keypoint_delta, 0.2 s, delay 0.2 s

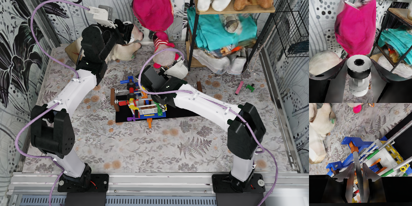R -18 765 522, 7 59 81, 70 55 -46, 14. L -128 599 677, 43 -10 90, 88 -18 -44, 40. Camera 963, -3 87 49, 100 3 0

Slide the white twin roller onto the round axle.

R515498502460510487451510493 L500500500465507518535493483
